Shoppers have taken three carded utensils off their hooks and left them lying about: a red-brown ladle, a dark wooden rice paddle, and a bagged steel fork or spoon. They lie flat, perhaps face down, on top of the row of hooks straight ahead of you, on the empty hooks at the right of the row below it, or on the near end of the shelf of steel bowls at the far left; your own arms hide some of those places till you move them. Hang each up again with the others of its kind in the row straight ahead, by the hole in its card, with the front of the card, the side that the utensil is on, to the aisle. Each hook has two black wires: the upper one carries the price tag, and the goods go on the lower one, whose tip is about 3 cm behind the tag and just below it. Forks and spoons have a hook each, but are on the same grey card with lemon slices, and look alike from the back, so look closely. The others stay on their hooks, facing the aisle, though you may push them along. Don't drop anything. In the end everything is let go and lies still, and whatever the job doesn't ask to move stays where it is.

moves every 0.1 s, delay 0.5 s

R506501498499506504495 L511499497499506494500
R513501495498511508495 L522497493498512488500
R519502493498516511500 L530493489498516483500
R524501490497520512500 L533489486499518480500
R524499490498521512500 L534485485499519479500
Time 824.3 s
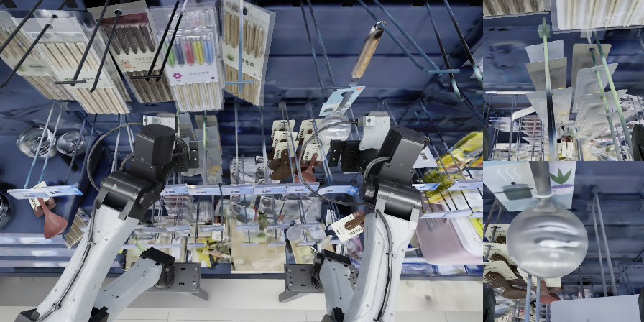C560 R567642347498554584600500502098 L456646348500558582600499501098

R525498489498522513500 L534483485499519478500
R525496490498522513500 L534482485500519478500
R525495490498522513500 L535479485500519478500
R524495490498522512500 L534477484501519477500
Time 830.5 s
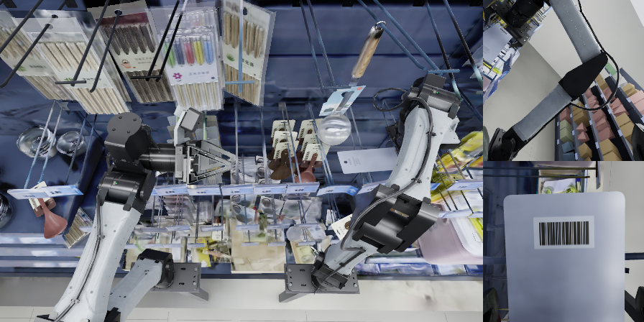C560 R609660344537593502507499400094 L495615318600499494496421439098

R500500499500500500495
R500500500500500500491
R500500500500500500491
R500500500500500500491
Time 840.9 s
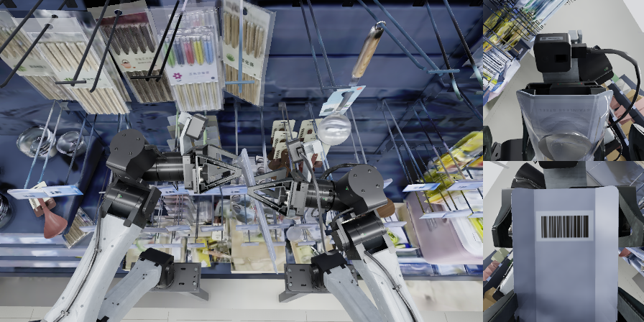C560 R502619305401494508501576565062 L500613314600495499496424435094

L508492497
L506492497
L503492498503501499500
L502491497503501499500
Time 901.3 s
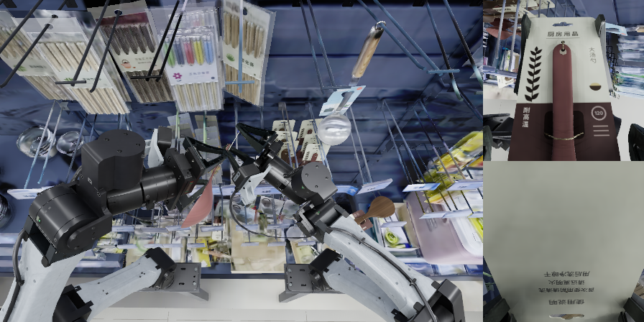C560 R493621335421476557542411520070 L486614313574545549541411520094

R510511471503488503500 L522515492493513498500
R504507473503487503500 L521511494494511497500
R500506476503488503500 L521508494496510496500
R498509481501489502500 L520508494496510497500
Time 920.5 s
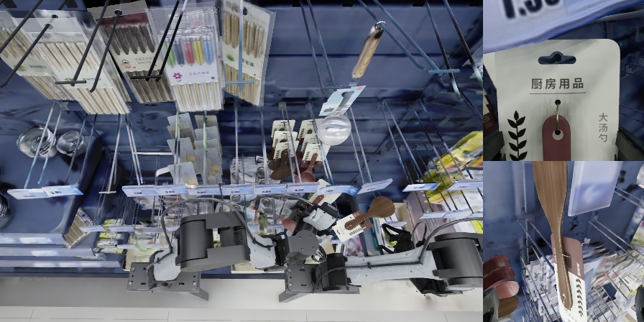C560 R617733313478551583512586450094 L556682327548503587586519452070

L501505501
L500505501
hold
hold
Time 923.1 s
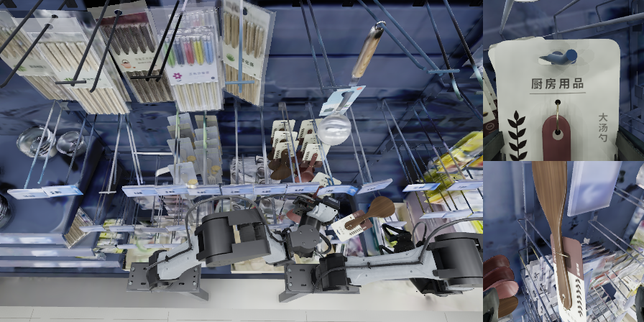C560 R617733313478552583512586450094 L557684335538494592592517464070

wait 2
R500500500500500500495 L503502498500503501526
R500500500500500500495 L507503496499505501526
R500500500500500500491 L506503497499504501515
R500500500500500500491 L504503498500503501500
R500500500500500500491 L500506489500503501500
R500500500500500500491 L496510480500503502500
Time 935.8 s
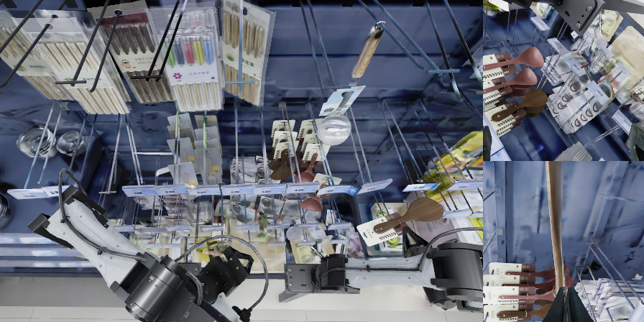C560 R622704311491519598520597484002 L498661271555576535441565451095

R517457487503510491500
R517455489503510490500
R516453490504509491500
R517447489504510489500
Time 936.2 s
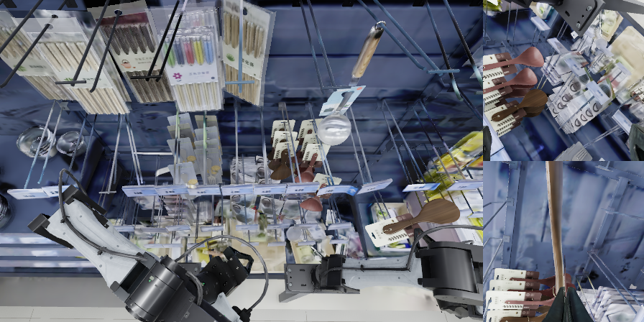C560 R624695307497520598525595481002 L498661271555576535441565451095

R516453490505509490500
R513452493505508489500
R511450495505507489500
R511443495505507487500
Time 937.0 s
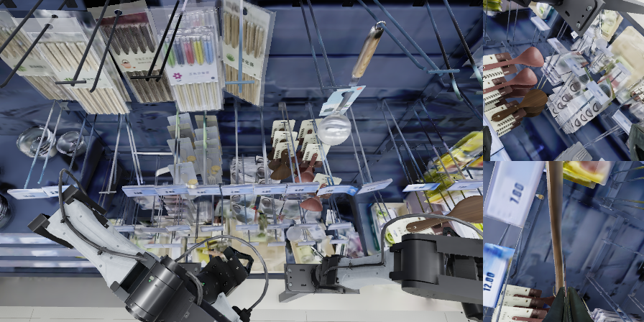C560 R630673302512523597540588475002 L498661271555576535441565451095

R504450502505503486500
R498450506506502486500
R495450511506500486500
R493445514506498485500
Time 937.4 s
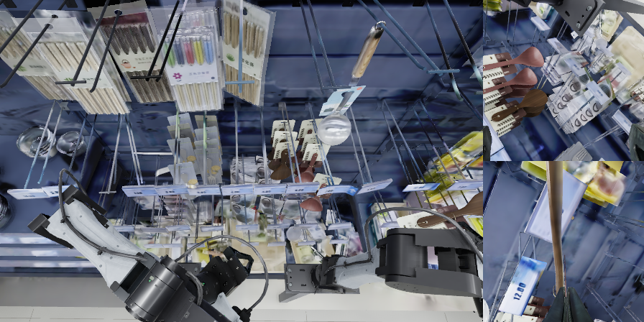C560 R631661302517522596547584473002 L498661271555576535441565451095

R495451512506498486500
R491452513506497485500
R486455515506496486500
R481451519506495484500
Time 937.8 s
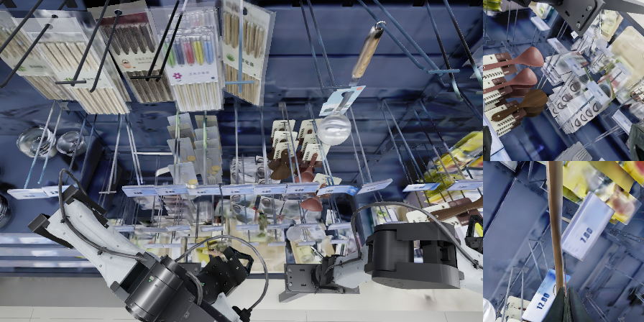C560 R631650302520520596554579472002 L498661271555576535441565451095

R484456515506496485500
R480458516506495485500
R478460517506494484500
R472460520506492484500
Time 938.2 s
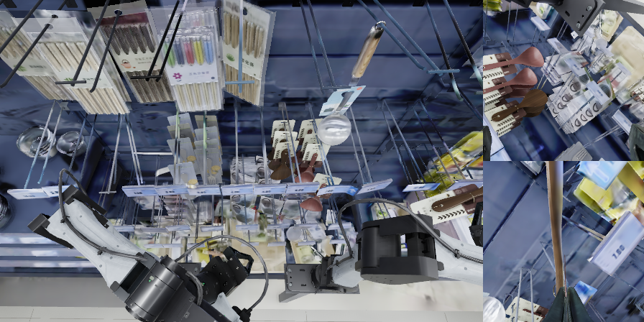C560 R628639306519518596563573474002 L498661271555576535441565451095

R477464516506494485500
R473466516507493485500
R470470517507492485500
R465472519507490485500
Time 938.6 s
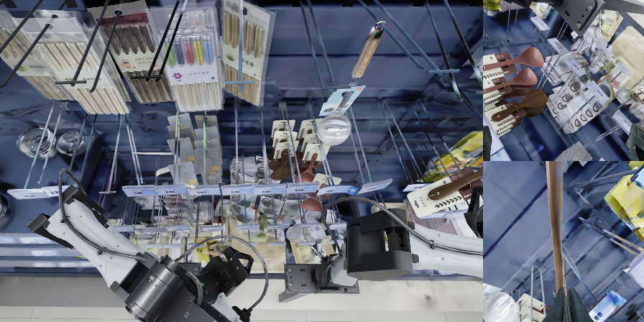C560 R622631311516517597570567477002 L498661271555576535441565451095

R473477515507492487500
R471482513507491488500
R469486514507490489500
R463486516507488488500
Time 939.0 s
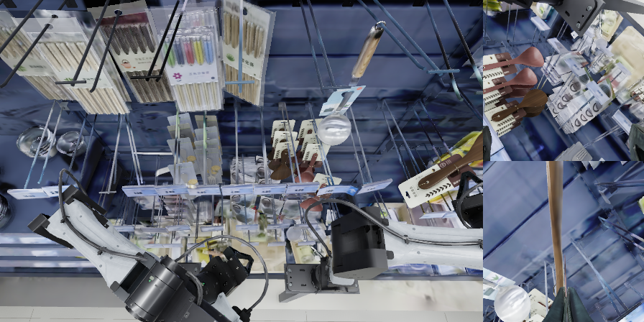C560 R612624317510516598578560483002 L498661271555576535441565451095

R469486512507490489500
R467486511507489488500
R466489511507488489500
R460491512507485490500
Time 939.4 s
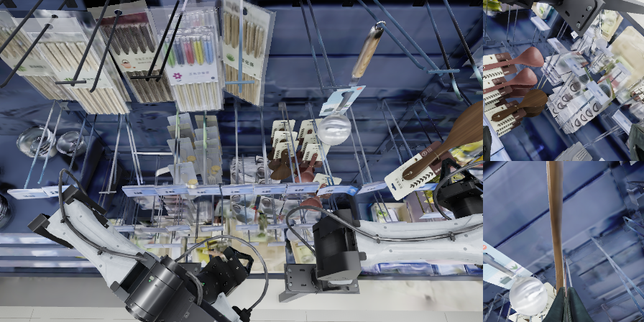C560 R603620321504514599584554489002 L498661271555576535441565451095

R469491509508488491500
R467490507508487491500
R464491507508485492500
R460490508508483493500
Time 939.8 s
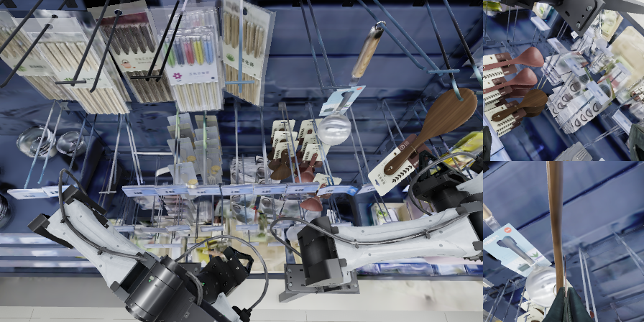C560 R590619325493514599588547500002 L498661271555576535441565451095

R457490506508482494500
R455490504507481495500
R463491503507484495500
R463493501505483496500
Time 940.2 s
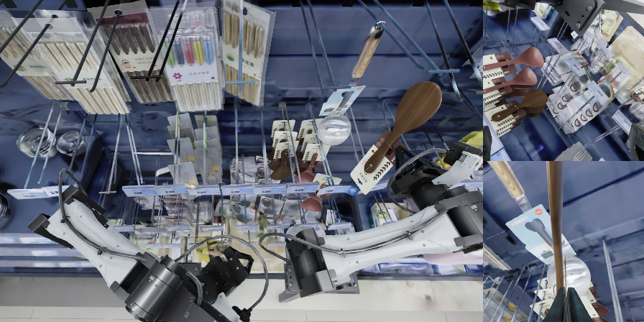C560 R578619328480514597590542512002 L498661271555576535441565451095

R462495500503482497500
R471495500503485497500
R472499499501485496500
R470503497499483495500
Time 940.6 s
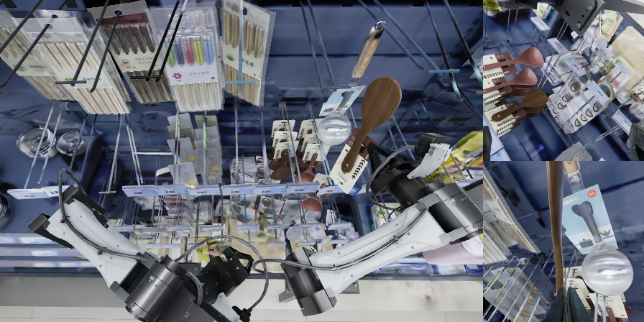C560 R563618329462514591587538530002 L498661271555576535441565451095

R475502498500486495500
R475506495498486495500
R472510493496485494500
R477508494497488495500
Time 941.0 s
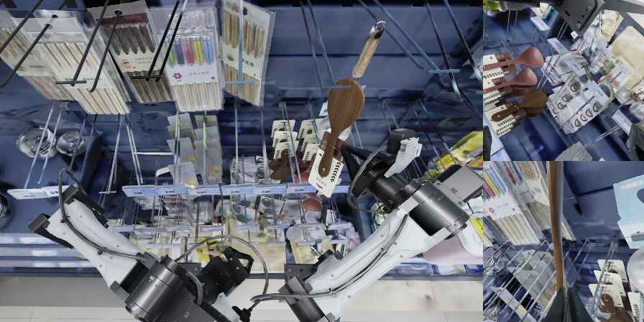C560 R551618327447515583581537545002 L498661271555576535441565451095

R477512492496488494500
R477514491496487493500
R481511494497488494500
R482514493497489493500
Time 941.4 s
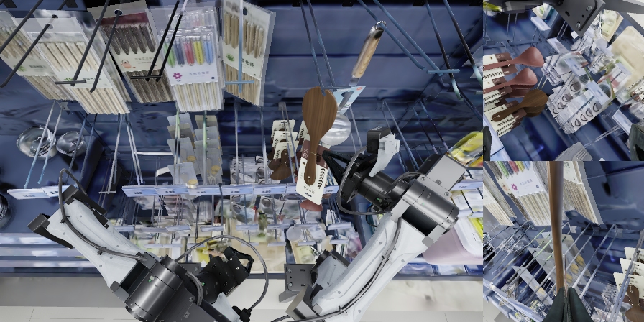C560 R540621325433522571573538557002 L498661271555576535441565451095

R481518492497488493500
R482515493499488494500
R483516493498489494500
R482518492498488494500
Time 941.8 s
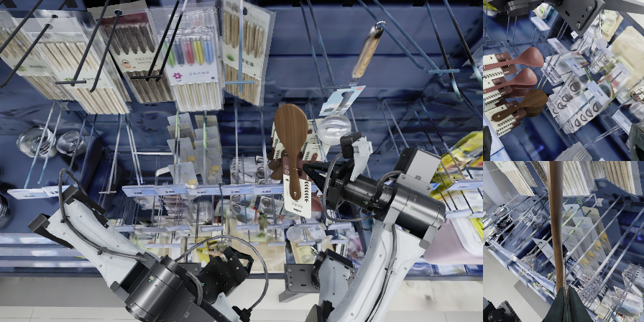C560 R530626319423531556564541565002 L498661271555576535441565451095

R484516493499488495500
R484517493499488496500
R482520493498488496500
R482517493499488497500
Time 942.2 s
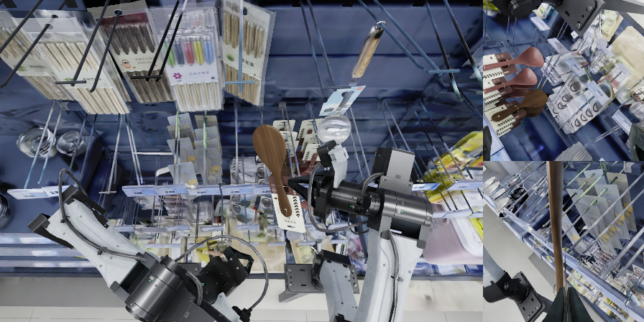C560 R524633314418541541557544569002 L498661271555576535441565451095

R481517494497489497500
R479518495496489498500
R481515496497490499500
R479516497494492498500
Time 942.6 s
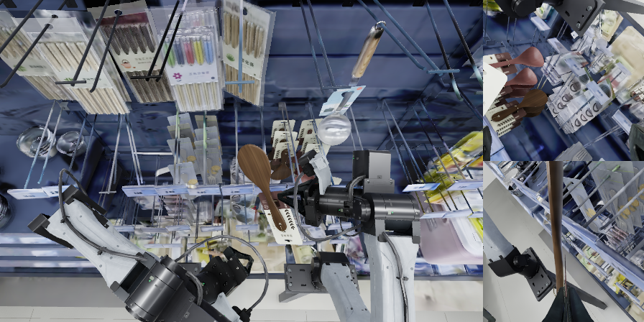C560 R518642308416549525550548572002 L498661271555576535441565451095

R475516498492492498500
R477512500494493499500
R475513500491494498500
R474510499491494498500
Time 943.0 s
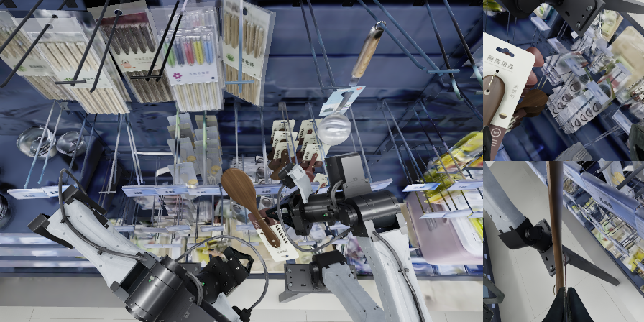C560 R513649302417555509542553574002 L498661271555576535441565451095

R475507498493494499500
R476505499492496499500
R477500499494498500500
R477499498494497501500
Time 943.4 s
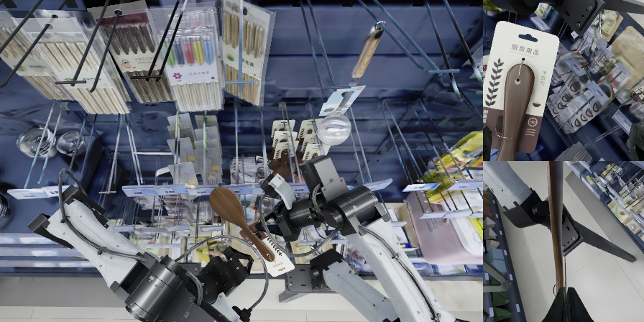C560 R507658296421561490539561569002 L498661271555576535441565451095

R479496500495498502500
R483494504498499503500
R484492503500499504500
R485489502501498505500
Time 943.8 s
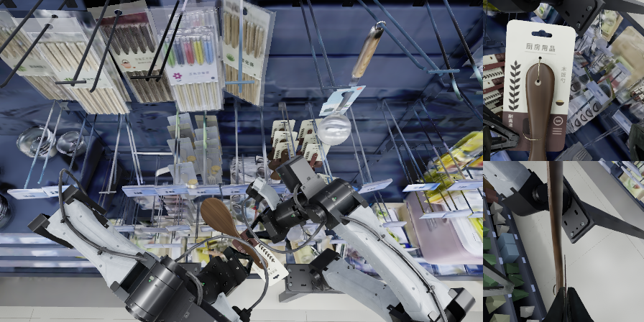C560 R501663293427565477540567562002 L498661271555576535441565451095

R484488502500498504500
R483488503499498504500
R482486503500498505500
R483485503501498506500
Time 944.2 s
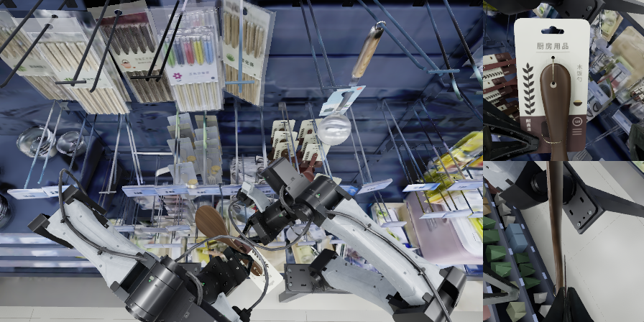C560 R498665290431566470543571556002 L498661271555576535441565451095

R485485504502498507500
R487485506504498507500
R488485507505498508500
R488485507505498508500
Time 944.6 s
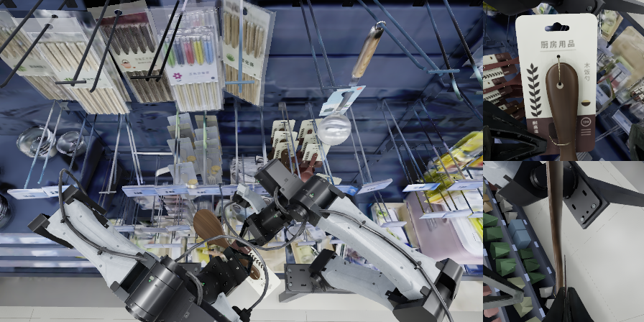C560 R496666289434567466546572552002 L498661271555576535441565451095

R489485507505498508500
R489485507505497508500
R490487505505497507500
R493492503503497506500
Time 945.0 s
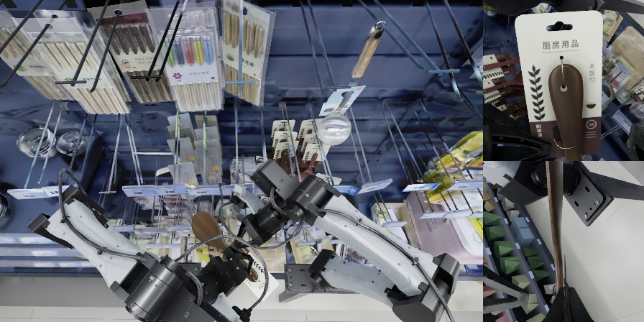C560 R495666288435567464548573549002 L498661271555576535441565451095

R496496500502498504500
R498498499501498502500
hold
R501500498
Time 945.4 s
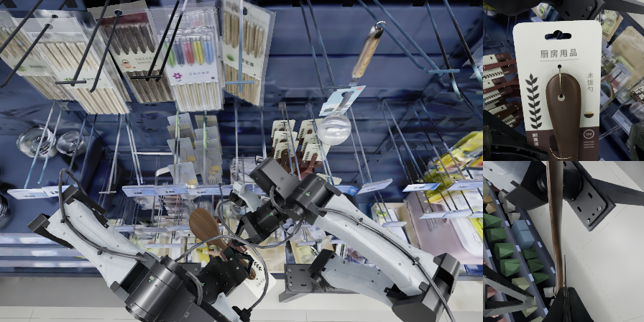C560 R494664289433566465546573551002 L498661271555576535441565451095

hold
hold
hold
L506506503500501499500
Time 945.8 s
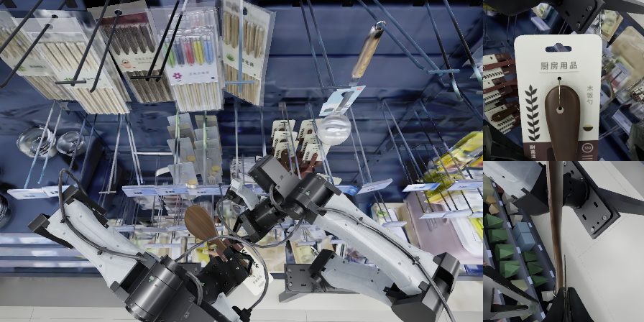C560 R492662290431564466542574553002 L498661271555576535441565451095

L511511505500502497500
L513514506499503496500
L511511503499504497500
L511508499498504497500
L510508498498503499500
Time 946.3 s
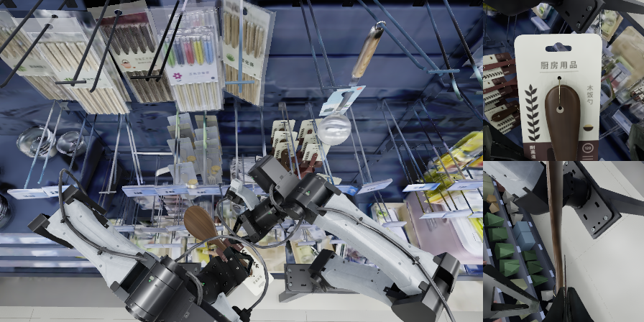C560 R492662289431564466541574554002 L498661271555576534441565452095

L508511500
L507510501
L506511500
L506511500
